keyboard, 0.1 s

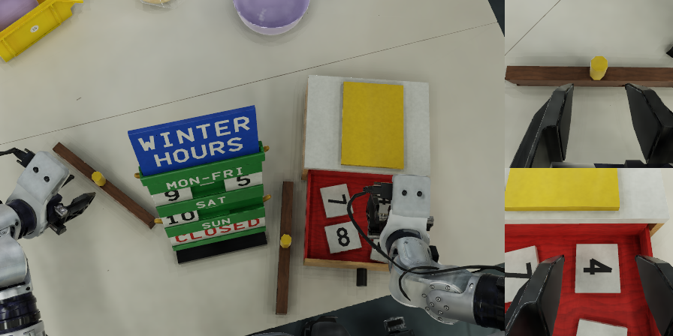R 207 867 238, 5 66 75, 100 0 -7, 54. L -257 864 253, 46 69 56, 78 -1 -63, 39. Camera 939, 0 95 31, 100 0 0

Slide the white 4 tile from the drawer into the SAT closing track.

R> a3 f7 s1
